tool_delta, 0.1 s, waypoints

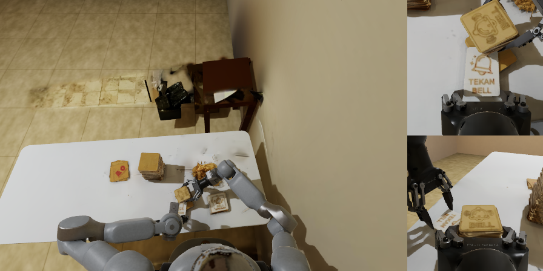R -98 1207 282, -80 50 -33, -38 0 92, 79. L -121 1243 175, 2 97 26, 100 0 -8, 72. Camera 1274, 1 88 48, 100 -1 0

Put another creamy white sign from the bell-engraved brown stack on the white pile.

R500500500500500500459 L472471489499500500459
